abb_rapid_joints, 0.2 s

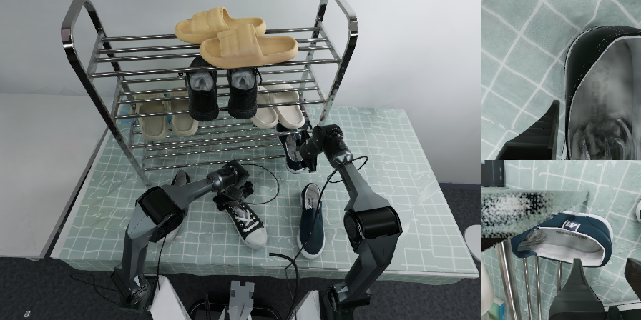R joints 14 103 -94 1 64 90, 426 -199 175, 32 8 -94, -92 -22 -33, 48. L joints -41 114 -85 6 60 -85, 305 35 41, 6 4 -100, 57 -82 1, 92. Camera -113 10 907, 57 1 -82, 5 -100 3
T_ROB_R: MoveAbsJ [14.0,103.0,-93.7,1.0,63.7,89.9], vmax, fine, tool0;
T_ROB_R: g_MoveTo 47.8;
T_ROB_L: MoveAbsJ [-41.1,113.6,-84.8,5.8,60.0,-84.6], vmax, fine, tool0;
T_ROB_L: g_MoveTo 91.7;

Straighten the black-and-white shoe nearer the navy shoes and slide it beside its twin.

T_ROB_R: g_MoveTo 48.0;
T_ROB_L: MoveAbsJ [-40.7,114.9,-84.1,5.5,59.0,-84.7], vmax, fine, tool0;
T_ROB_L: g_MoveTo 92.0;
